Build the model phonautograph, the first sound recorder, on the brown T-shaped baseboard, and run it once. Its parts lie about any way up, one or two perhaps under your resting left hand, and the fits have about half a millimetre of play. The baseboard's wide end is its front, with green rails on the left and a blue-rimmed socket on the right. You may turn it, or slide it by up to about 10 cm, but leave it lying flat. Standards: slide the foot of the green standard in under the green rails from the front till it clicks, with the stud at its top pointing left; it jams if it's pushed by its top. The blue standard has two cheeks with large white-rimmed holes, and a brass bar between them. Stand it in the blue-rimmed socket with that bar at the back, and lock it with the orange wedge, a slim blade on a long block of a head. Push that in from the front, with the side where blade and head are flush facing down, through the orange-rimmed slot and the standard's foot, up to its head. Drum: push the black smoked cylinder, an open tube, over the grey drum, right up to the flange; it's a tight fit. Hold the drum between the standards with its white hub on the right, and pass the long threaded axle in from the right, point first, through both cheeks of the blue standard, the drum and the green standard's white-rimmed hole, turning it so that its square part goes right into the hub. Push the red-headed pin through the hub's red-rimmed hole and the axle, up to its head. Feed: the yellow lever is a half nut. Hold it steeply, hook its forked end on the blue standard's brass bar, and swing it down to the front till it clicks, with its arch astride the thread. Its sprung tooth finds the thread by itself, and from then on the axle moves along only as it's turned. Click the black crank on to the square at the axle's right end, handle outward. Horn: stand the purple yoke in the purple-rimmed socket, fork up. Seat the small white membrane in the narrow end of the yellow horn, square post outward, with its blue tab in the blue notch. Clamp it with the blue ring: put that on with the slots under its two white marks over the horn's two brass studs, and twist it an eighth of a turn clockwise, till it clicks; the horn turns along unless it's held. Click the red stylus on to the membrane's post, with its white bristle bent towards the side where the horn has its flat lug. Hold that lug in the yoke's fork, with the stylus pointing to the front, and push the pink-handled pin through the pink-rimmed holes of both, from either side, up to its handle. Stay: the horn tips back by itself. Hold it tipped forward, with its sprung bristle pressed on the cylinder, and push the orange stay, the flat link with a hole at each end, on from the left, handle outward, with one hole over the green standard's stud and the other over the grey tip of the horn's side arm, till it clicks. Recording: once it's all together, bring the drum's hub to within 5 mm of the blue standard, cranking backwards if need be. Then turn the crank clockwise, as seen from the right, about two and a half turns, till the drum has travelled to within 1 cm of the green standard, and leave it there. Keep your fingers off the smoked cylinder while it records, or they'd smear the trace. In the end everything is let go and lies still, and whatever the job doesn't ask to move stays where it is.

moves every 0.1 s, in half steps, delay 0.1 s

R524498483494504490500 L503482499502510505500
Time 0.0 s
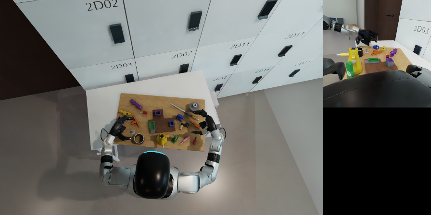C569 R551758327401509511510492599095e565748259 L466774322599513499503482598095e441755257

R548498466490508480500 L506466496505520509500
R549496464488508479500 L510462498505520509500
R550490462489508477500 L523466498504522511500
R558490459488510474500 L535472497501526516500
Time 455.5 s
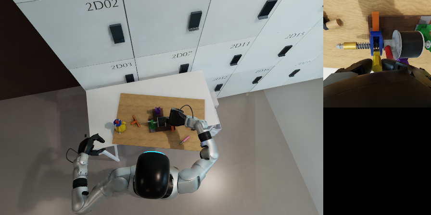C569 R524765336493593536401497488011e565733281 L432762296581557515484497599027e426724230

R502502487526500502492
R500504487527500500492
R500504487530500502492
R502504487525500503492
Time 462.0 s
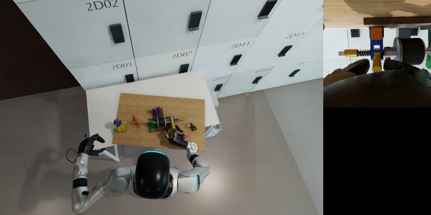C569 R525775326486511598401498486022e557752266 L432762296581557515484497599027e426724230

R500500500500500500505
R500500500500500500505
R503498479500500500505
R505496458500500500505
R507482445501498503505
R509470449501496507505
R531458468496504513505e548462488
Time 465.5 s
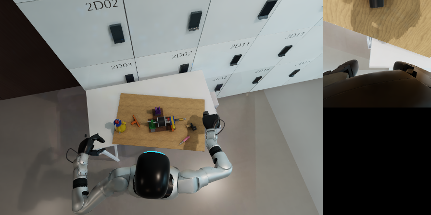C569 R579778333520596519467488594056e576729266 L432762296581557515484497599028e426724230

R486504506484514541505
R480502508486512542505
R474500507488510543505
R472498507488508543505
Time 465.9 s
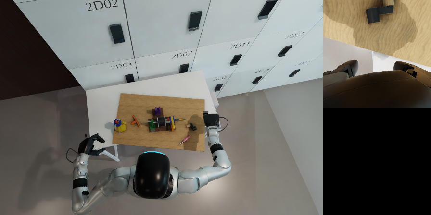C569 R576781333497600506476494597056e575729268 L432762296581557515484497599028e426724230

R468496507490506544505
R465494507491504545505
R463494508493504546505
R463494508495504547505
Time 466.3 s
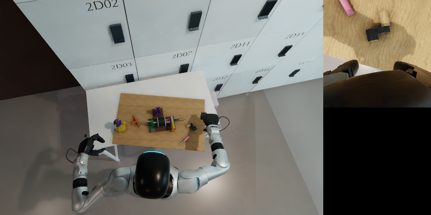C569 R570783332472596497480497598056e574730270 L432762296581557515484497599028e426724230

R463494507496504545505
R469494505496504540505
R476494504498504532505
R483498503498504526505
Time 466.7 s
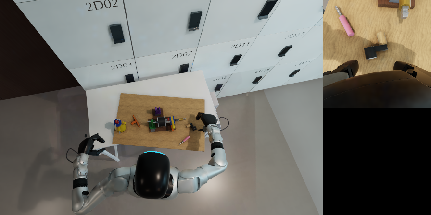C569 R563784332450586492482498598056e572733271 L432762296581557515484497599028e426724230

R488500501499504520505
R491500500498504517505
R494500499499504515505
R494500499500504513505
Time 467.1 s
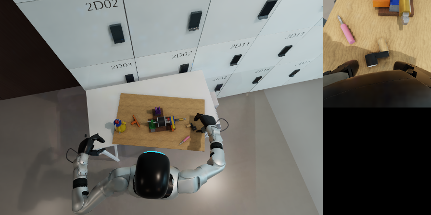C569 R561785330441580490483499599056e571735272 L432762296581557515484497599028e426724230

R494500499500504513505
R496496503502502510505
R499494506504502506505
R503492508503502504505
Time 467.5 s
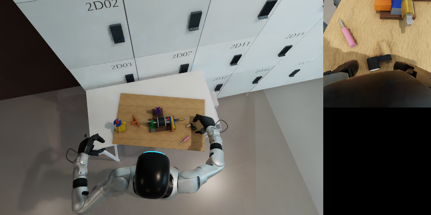C569 R560787329437577489483500599056e570736271 L432762296581557515484497599028e426724230

R501490507503502504505
R501490507503502504505
R502488510505502503505
R503490508504502502505
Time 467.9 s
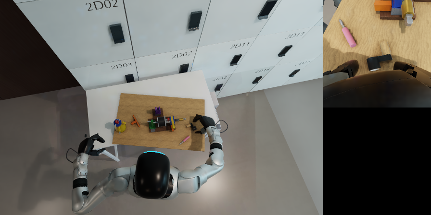C569 R559787329436576490483500599056e570736272 L432762296581557515484497599028e426724230

R502494505502502501505
R503496504502502501505
R502498501500502500505
R502498501501500498505
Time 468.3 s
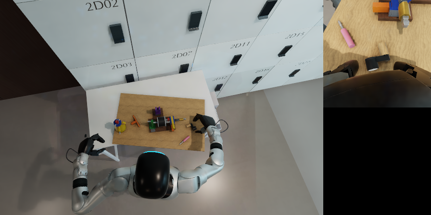C569 R560786330436576491484498599056e570736272 L432762296581557515484497599028e426724230

R500500500501500498505
R500502500500500500505
R502500501500500500505
R503502499500500500505
